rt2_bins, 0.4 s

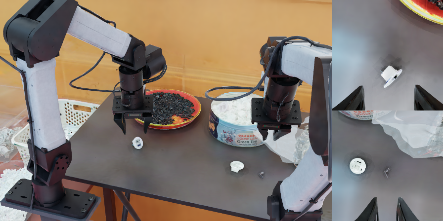R 228 -191 134, 33 6 -94, 17 -98 0, 21. L 267 157 59, 13 3 -99, 32 -95 1, 52. Camera -563 -185 648, 82 25 -51, 29 -96 0

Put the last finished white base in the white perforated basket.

0 128 128 128 128 128 128 197 127 126 128 128 127 128 118
